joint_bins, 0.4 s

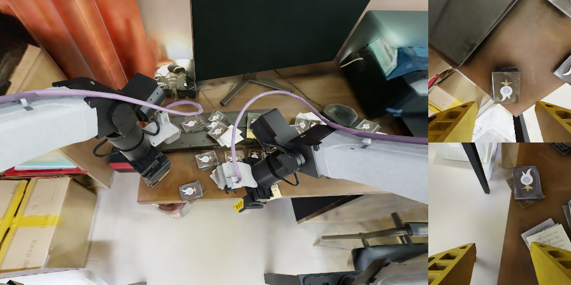R joints 31 96 51 -32 -35 -66, 220 -71 48, -13 59 -79, 98 19 -2, 58. L joints -31 102 74 -56 1 13, 297 132 73, 8 -7 -99, -69 -72 -1, 62. Camera 68 3 545, 51 -6 -86, -5 -100 4

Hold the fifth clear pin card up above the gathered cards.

151 153 155 143 134 154 154 142 97 89 164 150 147 168
